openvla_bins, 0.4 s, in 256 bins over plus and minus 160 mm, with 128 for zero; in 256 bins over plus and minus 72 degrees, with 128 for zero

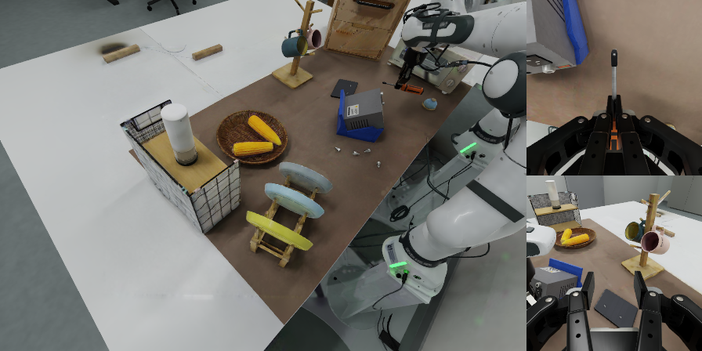R 607 -634 976, -97 26 1, -21 -82 53, 48. L 574 -382 1014, -1 54 84, 38 -78 50, 5. Camera 743, 8 -55 -83

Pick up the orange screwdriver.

122 170 108 128 128 129 140 102 116 93 128 121 110 0
